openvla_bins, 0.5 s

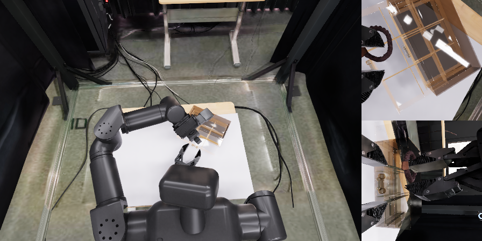R 70 144 1160, 48 -72 51, 87 44 -22, 32. L 78 91 1132, 25 29 92, 58 72 -38, 7. Camera 1206, 0 -46 -89

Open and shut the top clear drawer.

122 137 123 128 128 128 0 128 128 129 128 128 128 0
